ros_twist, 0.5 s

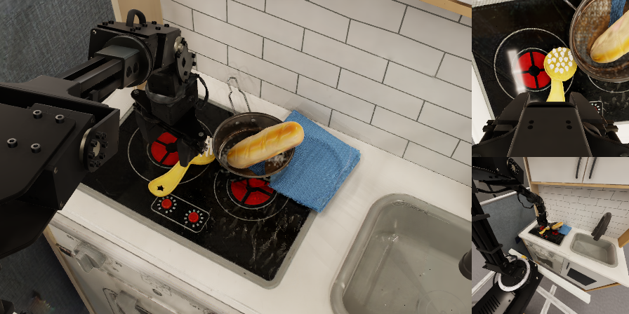R 311 97 53, 1 3 -100, -11 -99 -3, 45. Camera 15 -166 598, 48 29 -83, 51 -86 0

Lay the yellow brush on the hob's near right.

twist: {linear: {x: -0.010, y: -0.008, z: -0.006}, angular: {x: -0.01, y: -0.02, z: -0.02}}
gripper: {position: 0.044}
